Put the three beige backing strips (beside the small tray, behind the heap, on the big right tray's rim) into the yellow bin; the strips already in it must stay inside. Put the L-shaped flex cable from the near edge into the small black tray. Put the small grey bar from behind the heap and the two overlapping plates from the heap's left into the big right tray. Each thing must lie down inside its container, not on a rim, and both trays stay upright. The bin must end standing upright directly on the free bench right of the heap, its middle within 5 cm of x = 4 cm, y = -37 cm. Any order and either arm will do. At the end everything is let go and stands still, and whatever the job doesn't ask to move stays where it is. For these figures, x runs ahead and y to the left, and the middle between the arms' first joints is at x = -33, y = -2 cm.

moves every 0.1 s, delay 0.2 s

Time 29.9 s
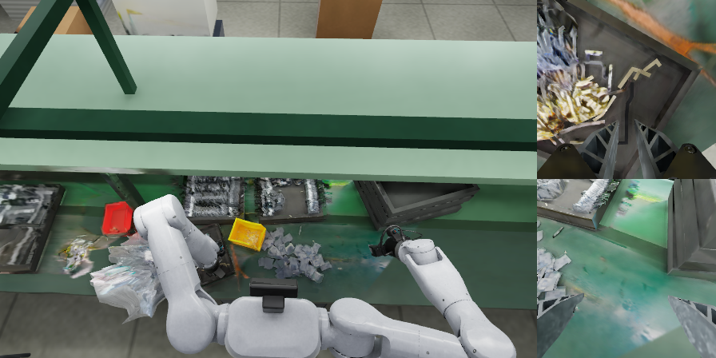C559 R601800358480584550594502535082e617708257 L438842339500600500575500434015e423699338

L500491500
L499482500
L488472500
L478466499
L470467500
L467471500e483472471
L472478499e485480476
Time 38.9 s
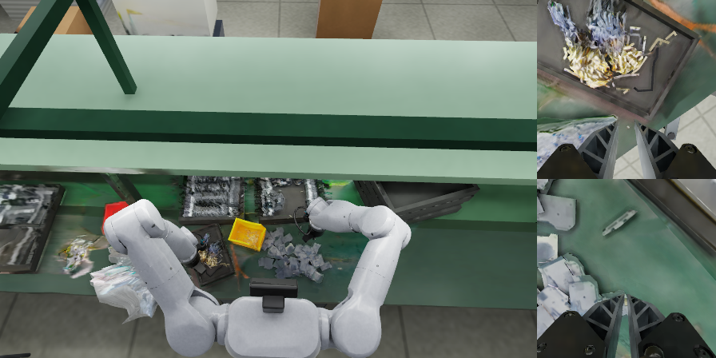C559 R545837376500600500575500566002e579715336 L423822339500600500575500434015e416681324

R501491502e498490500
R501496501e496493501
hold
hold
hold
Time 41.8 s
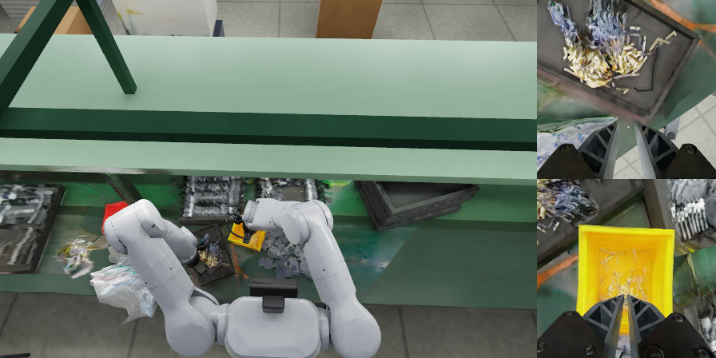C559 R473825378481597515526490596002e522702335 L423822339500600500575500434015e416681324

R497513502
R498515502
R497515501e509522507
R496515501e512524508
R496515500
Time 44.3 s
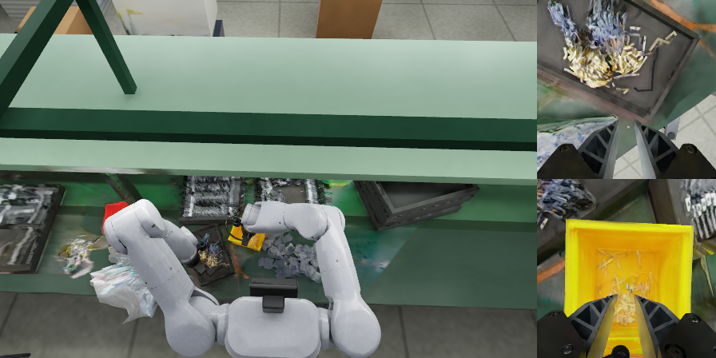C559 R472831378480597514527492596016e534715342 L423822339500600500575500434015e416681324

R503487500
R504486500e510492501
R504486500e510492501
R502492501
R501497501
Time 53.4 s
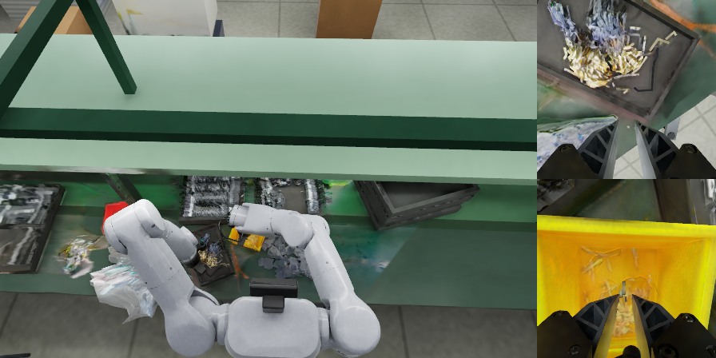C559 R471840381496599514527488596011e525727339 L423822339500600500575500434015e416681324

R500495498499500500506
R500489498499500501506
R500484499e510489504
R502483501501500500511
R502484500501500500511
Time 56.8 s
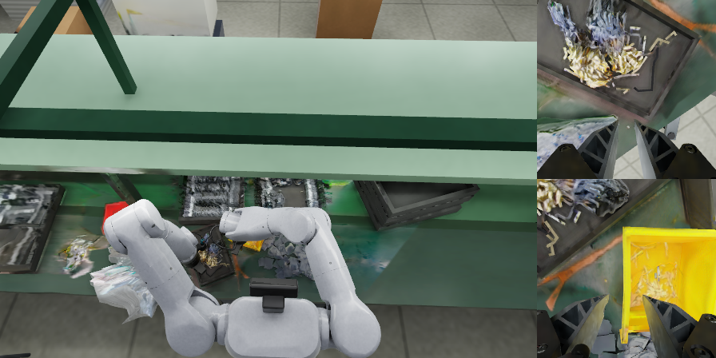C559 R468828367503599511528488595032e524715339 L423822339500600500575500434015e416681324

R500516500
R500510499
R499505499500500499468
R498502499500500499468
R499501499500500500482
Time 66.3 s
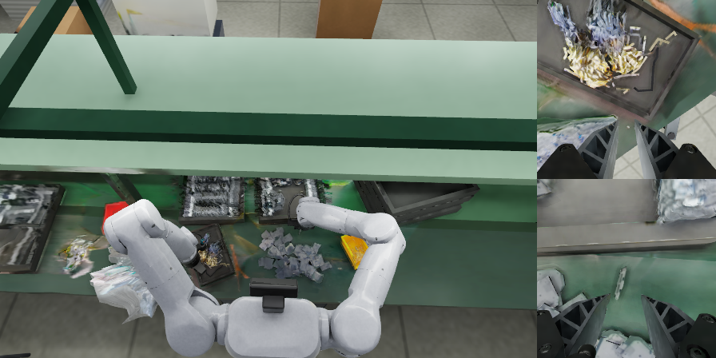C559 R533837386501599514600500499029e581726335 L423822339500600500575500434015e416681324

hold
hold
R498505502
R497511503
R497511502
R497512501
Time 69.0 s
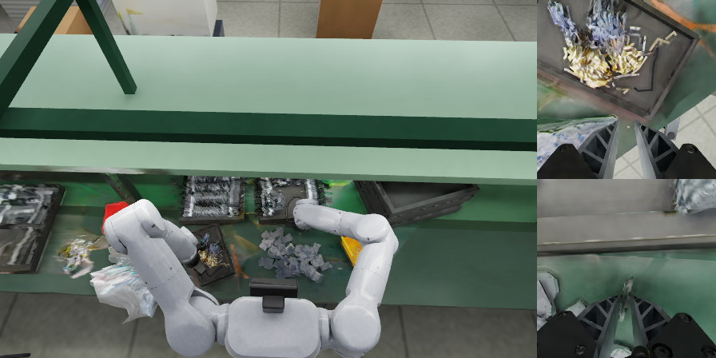C559 R531842386501599513600499499008e577731336 L423822339500600500575500434015e416681324

R500488502
R500488502
R501485500
R501482501
R501483501
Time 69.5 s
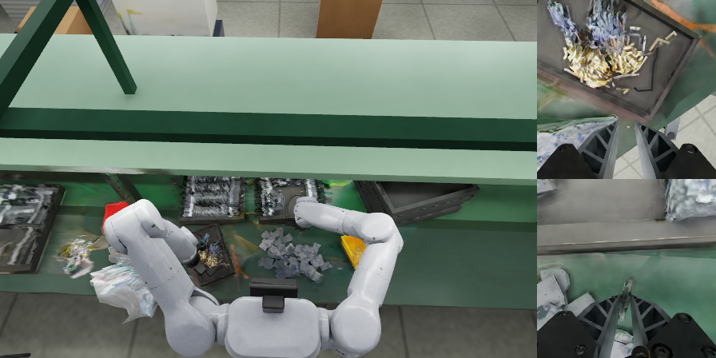C559 R531836386501599513600499499008e580727336 L423822339500600500575500434015e416681324

R501489501
R500494502
R500497502
R500498502
R500498502
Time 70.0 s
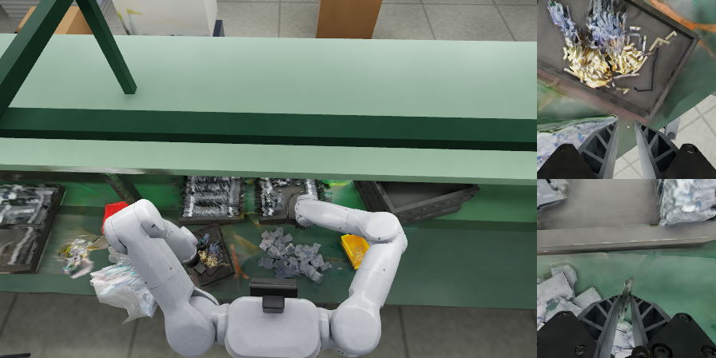C559 R531831385501599514600499499008e581724335 L423822339500600500575500434015e416681324

R500498501
R501498501
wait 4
R500500502501499500494e500500500
R498500509503496501494e499499501
R496500517506493501494e496499502
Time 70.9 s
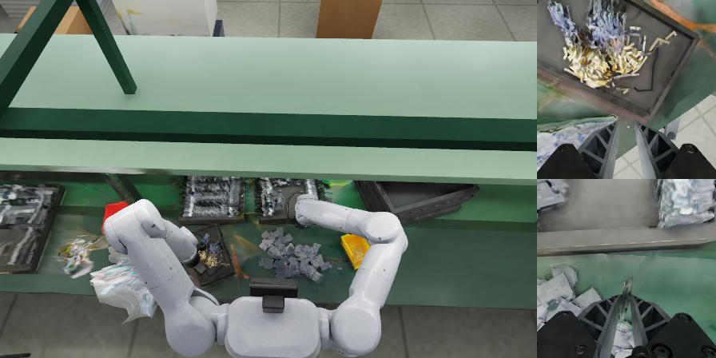C559 R531831386501599514600499499008e581724335 L423822339500600500575500434015e416681324

R496500524509490500494e493498503
R493500527510486499494e491497504
R492499529511483499494e489497505
R490498529511480498494e489496505
R491497526510477497494e488496505
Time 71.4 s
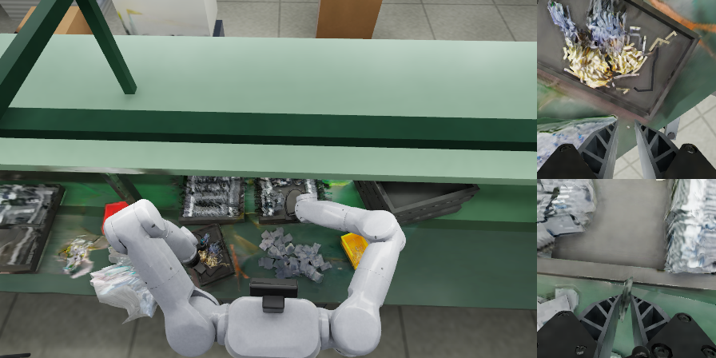C559 R529830397496596528598499517007e579723336 L423822339500600500575500434015e416681324

R491497522508475496494e487495505
R494499518506475493494e486495505
R496500514505476492494e485496505
R498501509503476491494e486495504
R503502506501477490494e487495504
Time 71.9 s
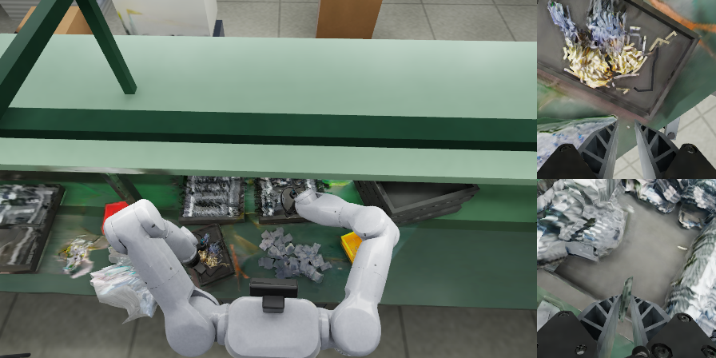C559 R525829409488591539581486557007e574721338 L423822339500600500575500434015e416681324

R506502504500480490494e488496503
R508501503500483490494e490496503
R509501502500487491494e491497502
R508501501499491492494e493498502
R505501501499494495494e495499501
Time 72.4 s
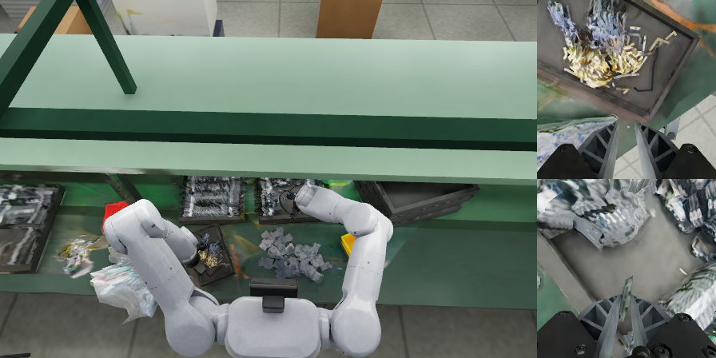C559 R527830411490593535552475582007e569719340 L423822339500600500575500434015e416681324

Re497500501
hold
hold
hold
hold
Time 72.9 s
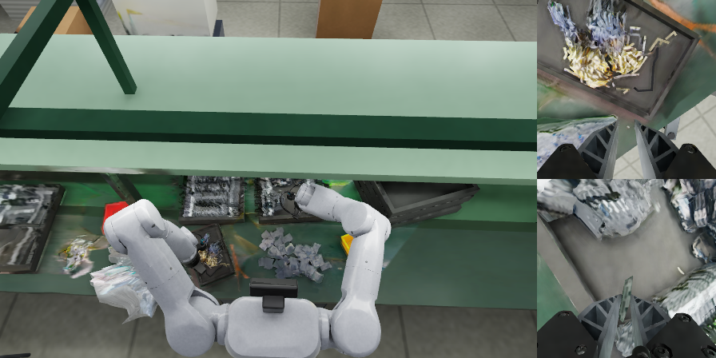C559 R529830411493594534545473585007e567719341 L423822339500600500575500434015e416681324

hold
R499506502
R499511504
R499516503
R499514501
R499513501
R499514503
R499516504
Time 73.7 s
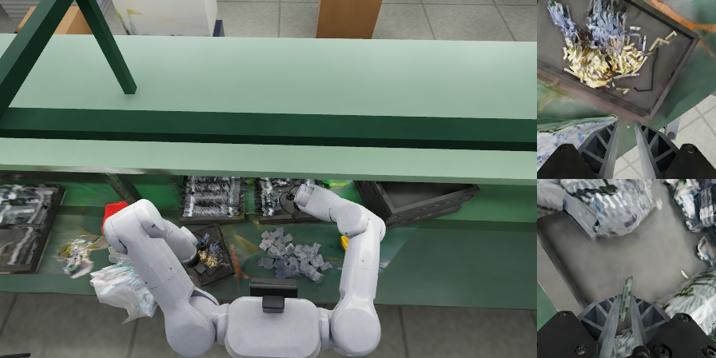C559 R529835413493594534544473585007e564723341 L423822339500600500575500434015e416681324

R498512501
R499507499500500500514
R500503499500500500511
R500501499500500500507
hold
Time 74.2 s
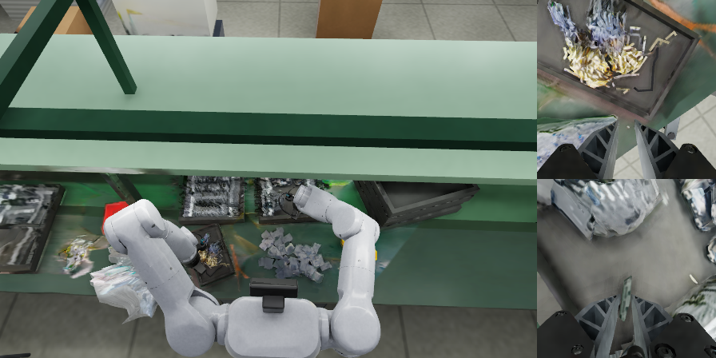C559 R528839414493594534544473585013e562727342 L423822339500600500575500434015e416681324

hold
hold
R501496498500500500508
R501491497500500500508
R502487497500501500518
R502485497500501500515
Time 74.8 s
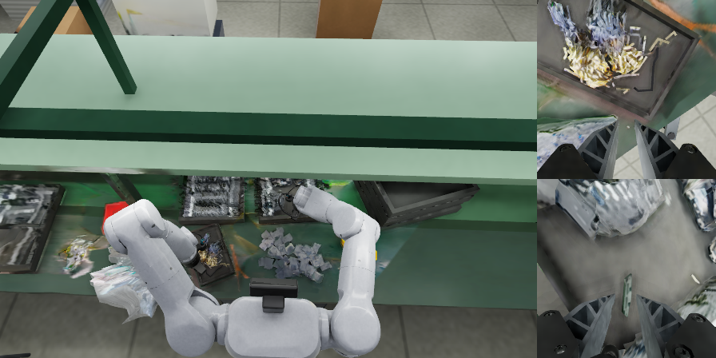C559 R528839413493594534544473586022e562726342 L423822339500600500575500434015e416681324

R502484496500500500508
R501489498
R501489498500501501514
R502487496500501500514
R502485497500500500508
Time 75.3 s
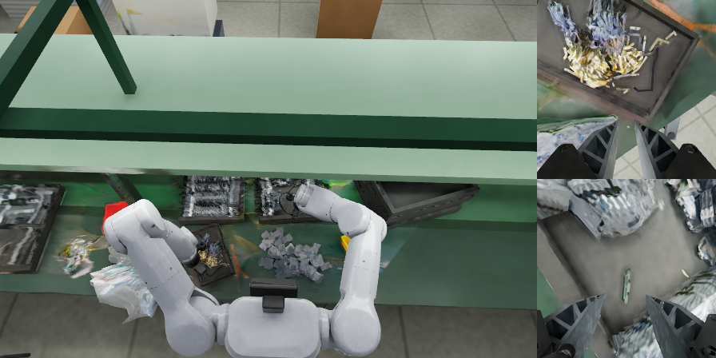C559 R529833411493594533544473585041e565720341 L423822339500600500575500434015e416681324

R501490499
R501491498500500501508
R501490496500500500508
R501493499
R500496501
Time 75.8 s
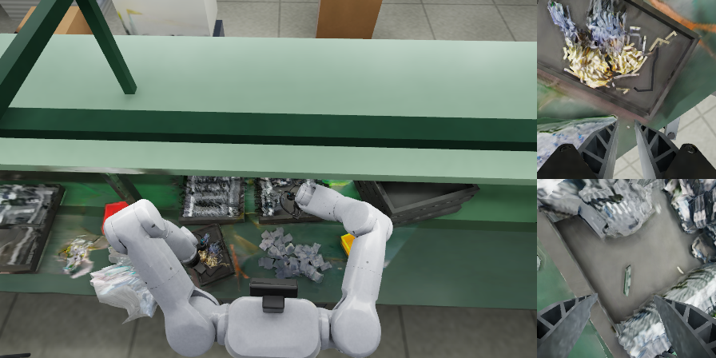C559 R529828410493594533544473586056e568716340 L423822339500600500575500434015e416681324

hold
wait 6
R497501494500504501500
R494502489499507502500
R493503487499506502500
R494504487499506501500
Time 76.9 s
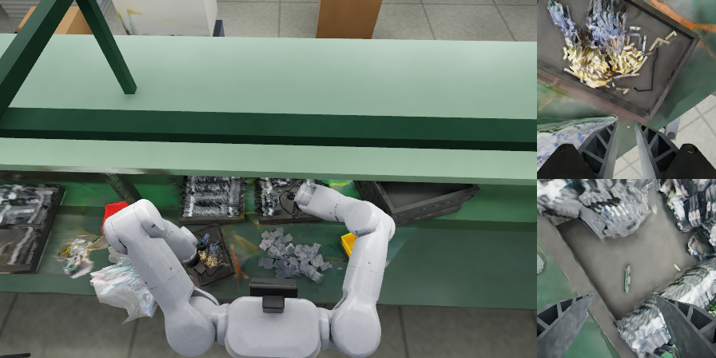C559 R529827409494594534548473584059e569715340 L423822339500600500575500434015e416681324

R493504485499507501500
R492504485499507502500
R493504485499507502500
R494504486499507502500
R495503491499504501500
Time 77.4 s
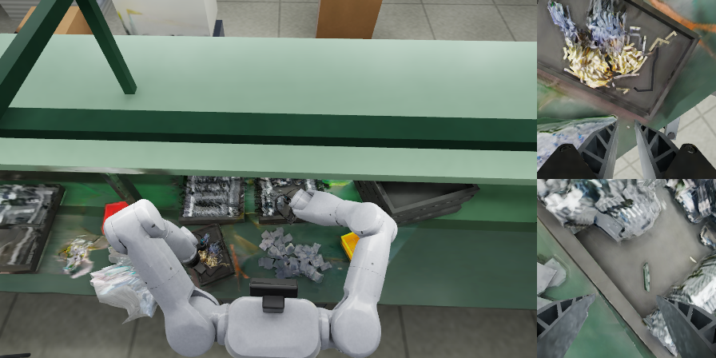C559 R525828402496594534559475577059e571716339 L423822339500600500575500434015e416681324

R496503491499504501494
R494503489499506501494
R493504485498507502500
R493504486499507502500
R493504486499507502500
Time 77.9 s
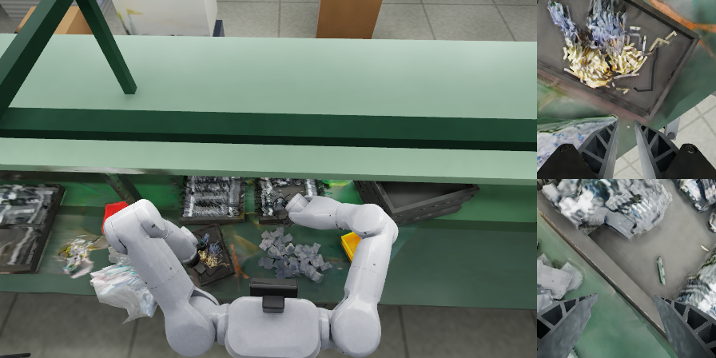C559 R522829397497594533568478570054e572718339 L423822339500600500575500434015e416681324

R495503490499504501500
R495502491499504501500
R494503489500507501500
R493504486499507502500
R492504485499507502500
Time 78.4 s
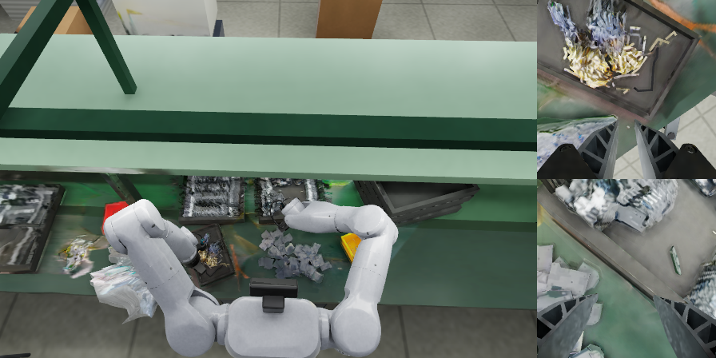C559 R519829392498595532576480562054e573720339 L423822339500600500575500434015e416681324

R493503487499507501500
R495503490499504501500
R494503491499504501494
R493503488499506501494
R491503486499506502500
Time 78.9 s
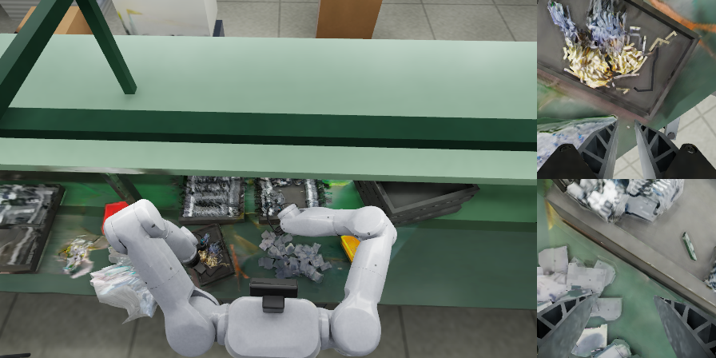C559 R516831386500595531583483553052e573722339 L423822339500600500575500434015e416681324

R491504485499506502500
R492504485499507501500
R494503490499504501500
R493502490500503501500
R493503488500506501500
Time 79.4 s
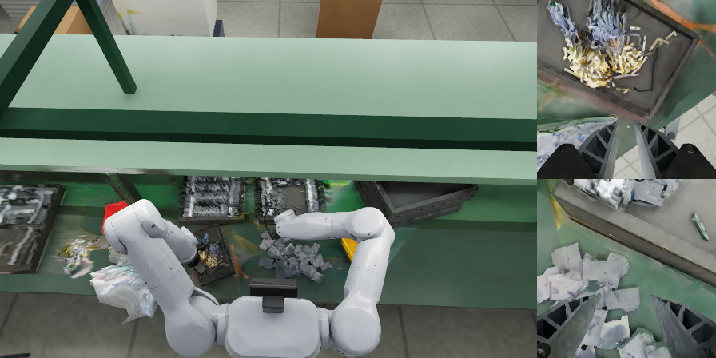C559 R513832380501596530589486543048e572724339 L423822339500600500575500434015e416681324

R492504485499507502500
R491504485499507502500
R492503485498507502500
R494503490499503501500
R494503491500504501500
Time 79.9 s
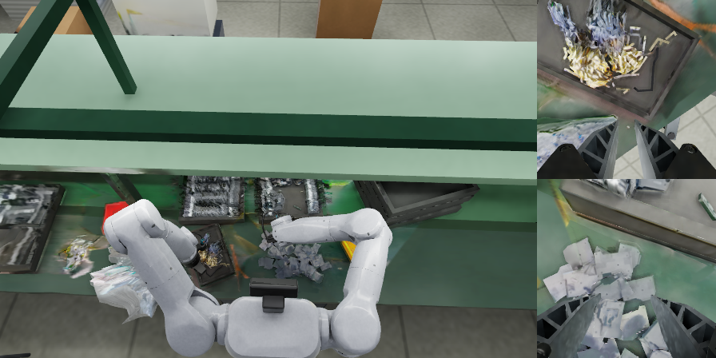C559 R510833375502596529594489531048e572726339 L423822339500600500575500434015e416681324

R493503487499506501500
R491503484498506501500
R491503485499507501500
R491504485499507502500
R494503489499503501500
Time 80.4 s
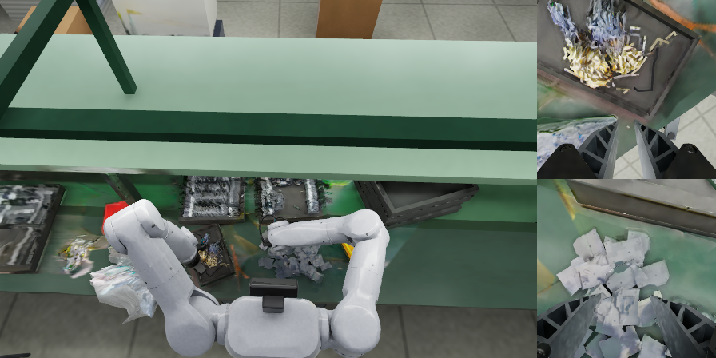C559 R507833370503596527597491521048e570729339 L423822339500600500575500434015e416681324

R495503490499504501500
R493502488499506501500
R491503485499506502500
R491503485499507502500
R493504485499507501500
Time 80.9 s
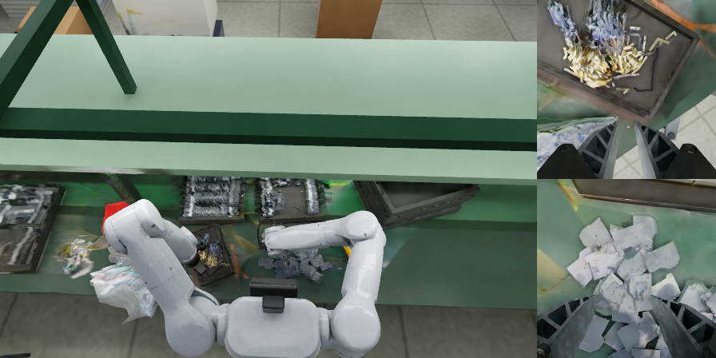C559 R504834365503596526599494511048e569731339 L423822339500600500575500434016e416681324

R494503489499504501500
R494503489499503501500
R494502490499504501500
R494502489499504501500
R494502490499504501500
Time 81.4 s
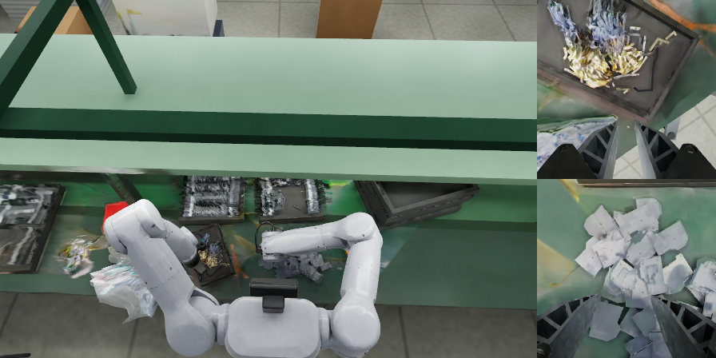C559 R501835360504597525600496500048e567734339 L423822339500600500575500434016e416681324

R495503490499504501500
R495502491500503501500
R496502492499503500500
R496502493499503500500
R496502494
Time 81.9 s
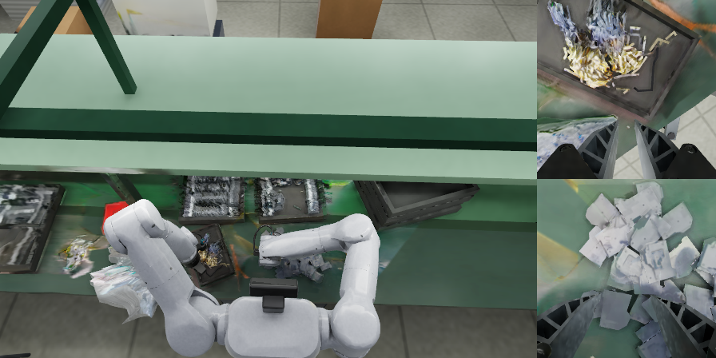C559 R499836356504597524600498493048e566736339 L423822339500600500575500434016e416681324

R497502494500502501500
R497501494
R497501495499502501500
R497501495
R498502495500502500500
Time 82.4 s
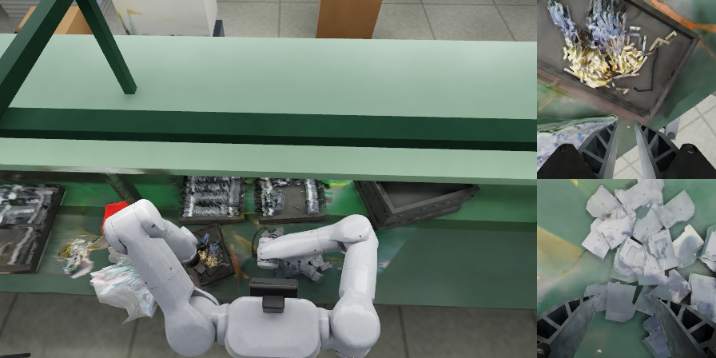C559 R498836353504597523599499489048e565738339 L423822339500600500575500434016e416681324

R497502495500503500500
R497501494
R497501494499502500500
R497501495
R496502495500502501500
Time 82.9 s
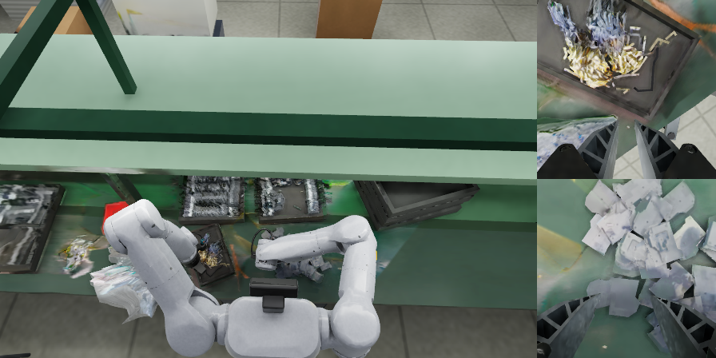C559 R497837352504597523599499484048e564739339 L423822339500600500575500434016e416681324

R498502496
R498501497
hold
hold
hold
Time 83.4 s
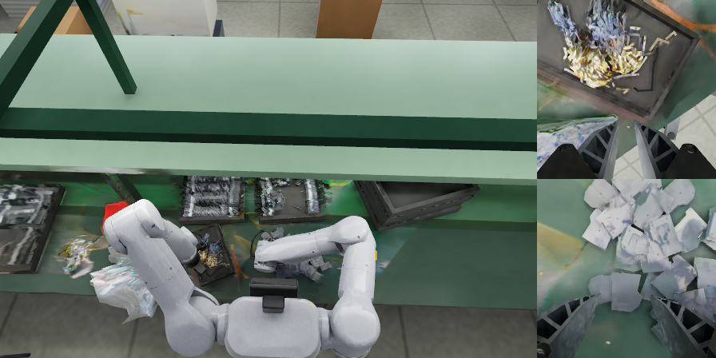C559 R496837350504597522598500482048e564740339 L423822339500600500575500434016e416681324

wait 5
R501506501
R501512503
R502511502
R501511501499500499495
R501513502499500500495
R501510501
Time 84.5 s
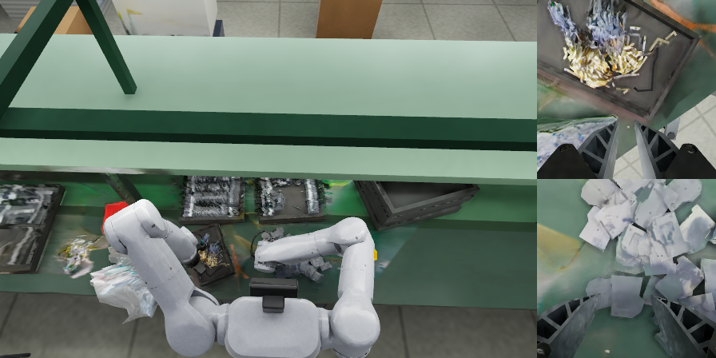C559 R496840351504597522598500482047e563742338 L423822339500600500575500434016e416681324

R502508500
R501508501
R501507500
R501505500
R501503500
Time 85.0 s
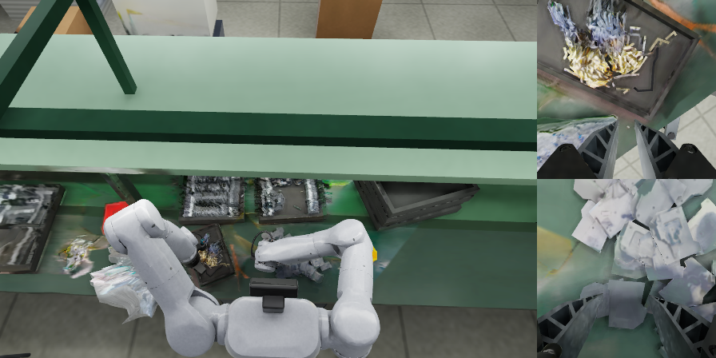C559 R496845352504598522598500482044e562744338 L423822339500600500575500434016e416681324

R501503500
R500502499500500500474
R500501499500500499474
R500501499500499499480
R500501499500499500480
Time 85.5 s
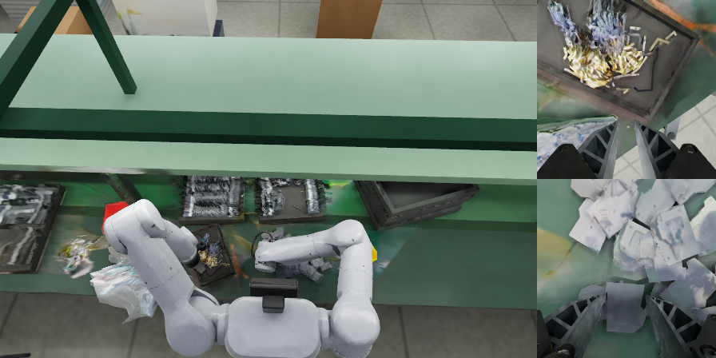C559 R496846352504597522598500482038e562744338 L423822339500600500575500434016e416681324

R501501499500500500480
R501495498
R501489497
R501488499
R500487500
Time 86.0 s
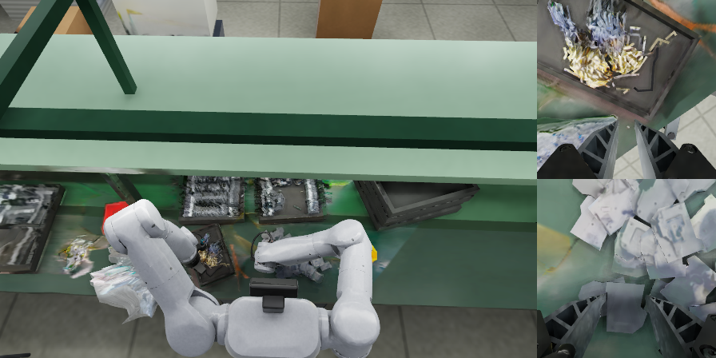C559 R496845351504598522598500482038e562744338 L423822339500600500575500434016e416681324

R500486499
R499484499
R499484499
R500484499
R500486499
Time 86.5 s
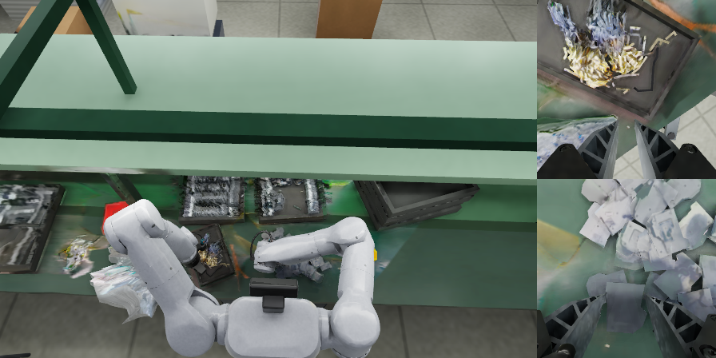C559 R496839350504598522598500482038e563741339 L423822339500600500575500434016e416681324

R500491501
R500496502
R501498502
R501499501
R501499501
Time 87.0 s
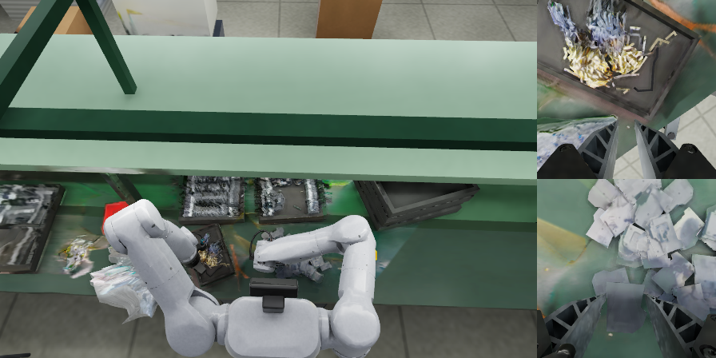C559 R495835349504597522598500482038e564739339 L423822339500600500575500434016e416681324

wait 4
R499500507501499501490e501499500
R497499525504498503490e504499500
R496498549507496504490e507498499
R499497569509495505490e509497499
R506494583511494505490e512496498
R518490589511494504490e514495497
R529488588510494502490e515495497
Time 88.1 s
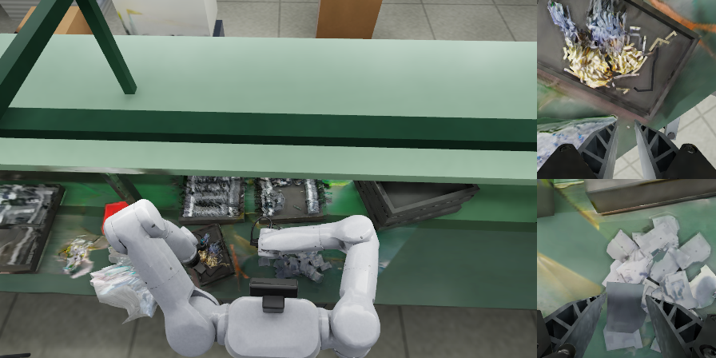C559 R494833371495595532599508492038e567738339 L423822339500600500575500434016e416681324

R541487581508494499490e515495497
R549488570505495498490e514496496
R552489558503497497490e513496496
R551491544501498497490e511496497
R541493529499499498490e508497497
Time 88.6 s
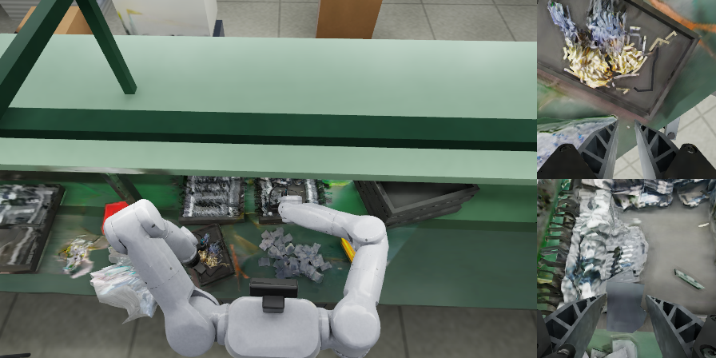C559 R512828409489589543599509507038e574735337 L423822339500600500575500434016e416681324

R528495517e505498498
R511498507e502500499
R503500502
hold
hold
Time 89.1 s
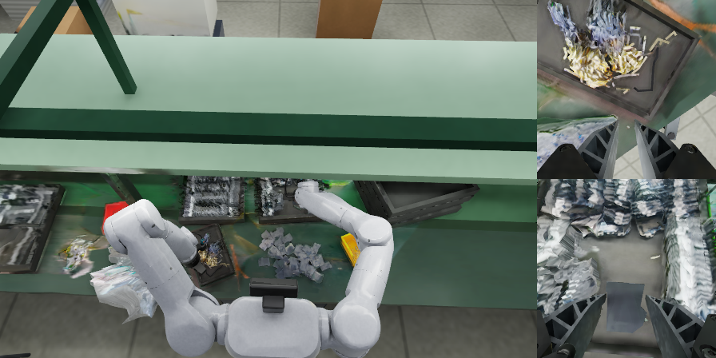C559 R526825420491590543599506508038e577734336 L423822339500600500575500434016e416681324

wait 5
R499506502
R498511505
R497513504
R497513504
R497514505
R497514505
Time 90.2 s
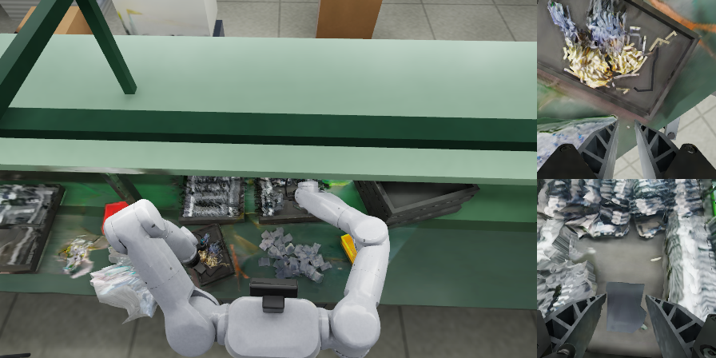C559 R527828422491590543599507508038e574737336 L423822339500600500575500434016e416681324

R496515504
R497514504
R497514504
R497514505
R496511504
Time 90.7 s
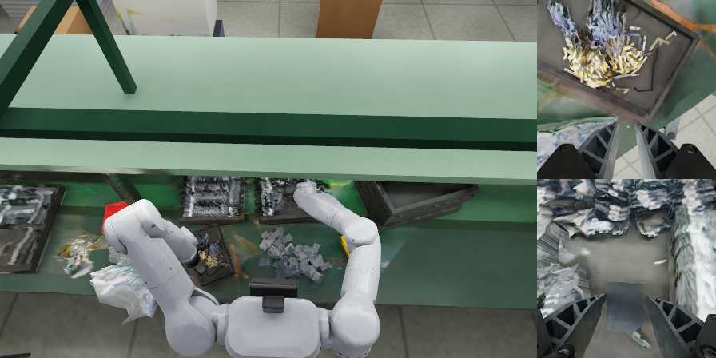C559 R526835425491590543599507508038e568740337 L423822339500600500575500434016e416681324

R497506501500499499514
R497502500500499499509
R498501499500500500506
hold
hold
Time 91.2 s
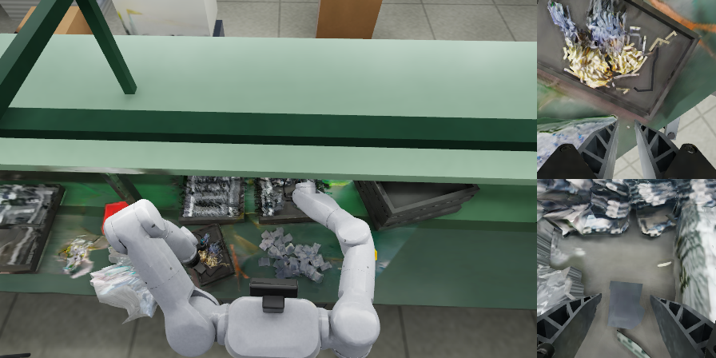C559 R526838426491590543599506508047e564743338 L423822339500600500575500434016e416681324

hold
R501495497
R501489495
R502486497
R502485497501500500512
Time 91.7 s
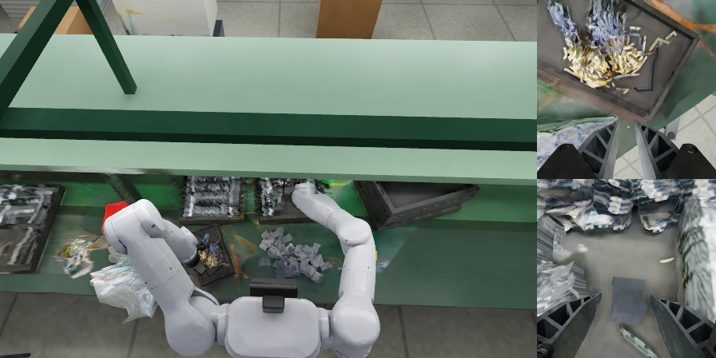C559 R525838425491590543599506508047e566742338 L423822339500600500575500434016e416681324

R502485496500500500512
R502485495500500500507
R503484496
R502485496
R502485496
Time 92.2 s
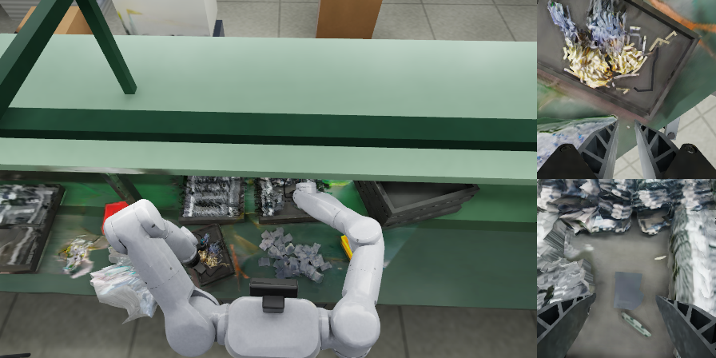C559 R526832422492590542599505509058e572738337 L423822339500600500575500434016e416681324

R502485495
R502487497
R501492500
R501497501
hold
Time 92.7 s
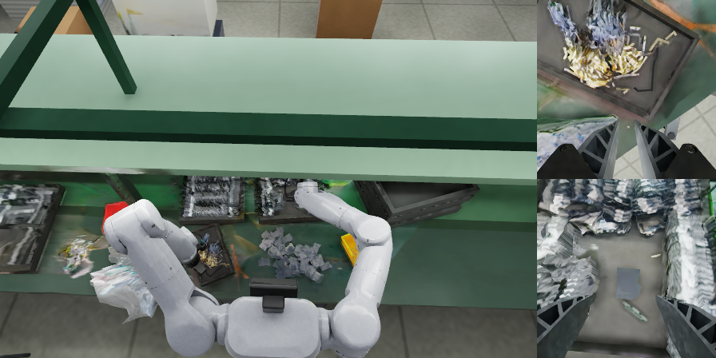C559 R526826419492590543599505509058e576735336 L423822339500600500575500434016e416681324

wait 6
R494501496e499500500
R480504486500499500500e497501501
R462509469500497500500e493502502
R447513450498495500500e489504503
R441516431496495500500e486505504
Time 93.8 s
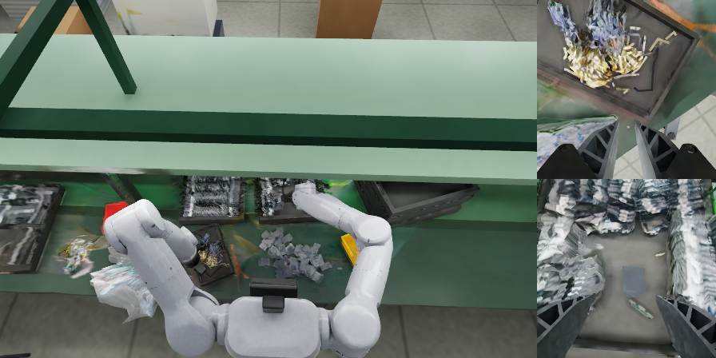C559 R522826417492589544600505508058e576735336 L423822339500600500575500434016e416681324

R443516417495496499500e484505504
R451515406493496498500e483506504
R462512401491496497500e483506503
R476509404491496496500e485505503
R488505414492496496500e487504502
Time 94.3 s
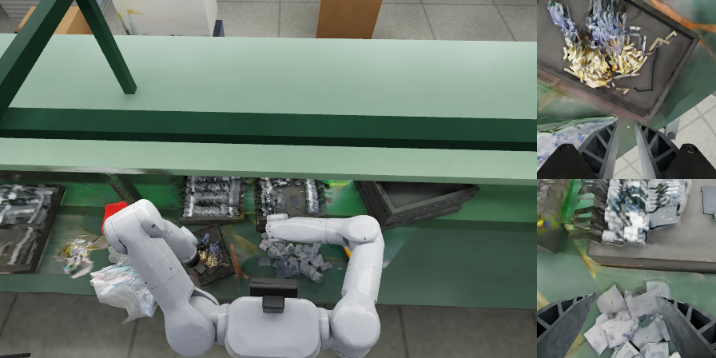C559 R496832381492593537599504511058e570737338 L423822339500600500575500434016e416681324

R496502432493497496500e490503502
R499501458495498497500e492503501
R499501481e496502500
R500502494
R500502498
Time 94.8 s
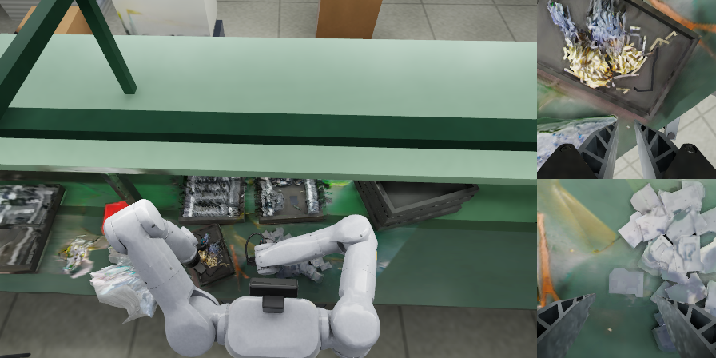C559 R491833349496596526599500514058e565738339 L423822339500600500575500434016e416681324

R500501498
R500501498
R500501498
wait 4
R499506502
R499512503
R500515504
